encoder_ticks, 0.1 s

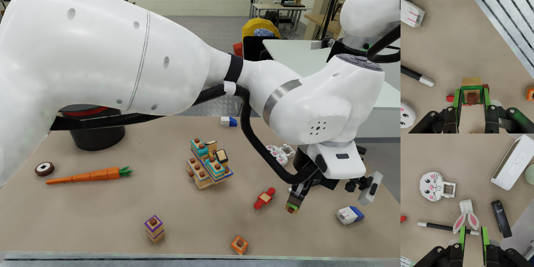R joints 23 -8 -22 -118 -1 115 -24, 537 -410 222, 7 2 -100, 47 -88 2, 22. L joints -49 31 -23 -84 13 113 56, 264 -237 97, 0 0 -100, -80 60 0, 31. Camera -64 7 562, 78 -1 -62, -1 -100 1
2308,1962,1793,707,2033,3355,1773,22,1491,2404,1786,1087,2198,3334,2689,31

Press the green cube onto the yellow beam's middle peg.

2308,1962,1793,707,2033,3355,1773,22,1490,2383,1800,1081,2182,3322,2597,0
